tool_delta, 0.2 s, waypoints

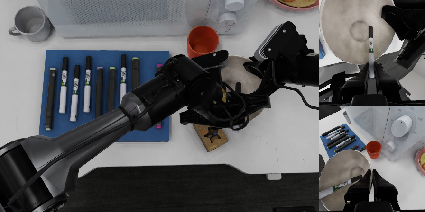R 191 709 254, -53 77 34, 63 8 77, 6. L 148 690 133, 49 86 -10, 87 -48 9, 13. Camera 856, 0 97 23, 100 0 0

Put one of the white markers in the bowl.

R500500500500500500494 L499505497499495497487
